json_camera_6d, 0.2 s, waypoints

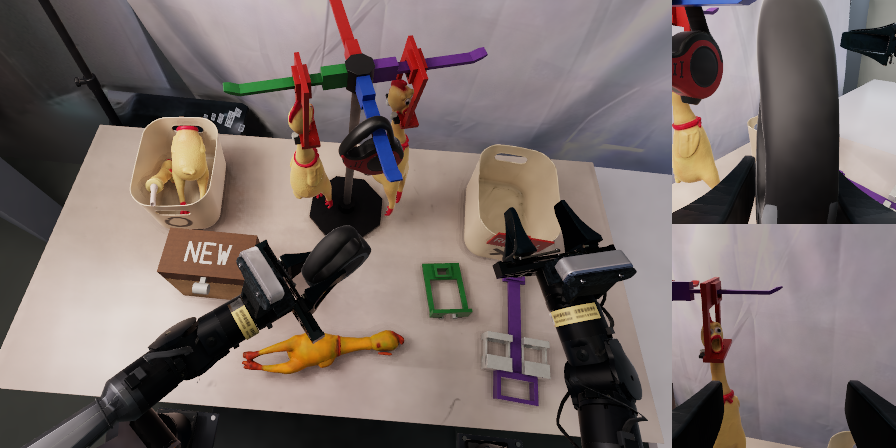R 286 -13 561, -16 -91 38, 99 -14 8, 68. L -10 62 585, 84 -46 29, 54 76 -35, 36. Camera 902, 2 -44 -90
{"right": {"position": [0.286, -0.013, 0.561], "rotation": [0.022, -0.386, -0.922, 0.987, -0.136, 0.080], "gripper": 0.068}, "left": {"position": [-0.010, 0.062, 0.585], "rotation": [0.060, -0.454, -0.889, 0.543, 0.762, -0.353], "gripper": 0.036}}

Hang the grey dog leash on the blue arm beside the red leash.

{"right": {"position": [0.286, -0.013, 0.561], "rotation": [0.022, -0.385, -0.922, 0.987, -0.137, 0.081], "gripper": 0.068}, "left": {"position": [0.021, 0.047, 0.563], "rotation": [0.023, -0.440, -0.898, 0.464, 0.800, -0.380], "gripper": 0.000}}
